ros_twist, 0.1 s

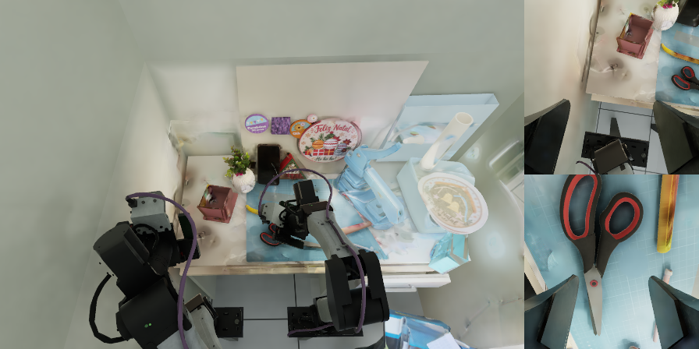R 262 -88 47, 18 42 -89, 97 -21 10, 72. L 141 204 352, 82 12 -56, 15 -99 0, 87. Camera -84 -14 985, 51 2 -86, -1 -100 -2

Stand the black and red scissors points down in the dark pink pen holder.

right_twist: {linear: {x: -0.018, y: 0.006, z: -0.023}, angular: {x: -0.01, y: 0.07, z: 0.03}}
right_gripper: {position: 0.060}
left_twist: {linear: {x: 0.000, y: 0.000, z: 0.000}, angular: {x: -0.02, y: 0.00, z: 0.01}}
left_gripper: {position: 0.087}
